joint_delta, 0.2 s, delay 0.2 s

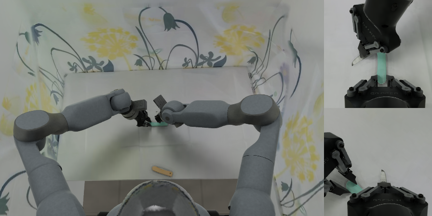R joints 17 71 -94 86 116 -26 32, 532 -14 12, 36 16 -92, 61 -79 10, 0. L joints -7 -54 77 -80 -42 27 37, 485 35 15, 2 -42 -91, -100 -1 -2, 19. Camera 18 3 1237, 41 -2 -91, -1 -100 2

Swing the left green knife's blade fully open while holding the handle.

R474511549467658526633500 L500500499500500500500481
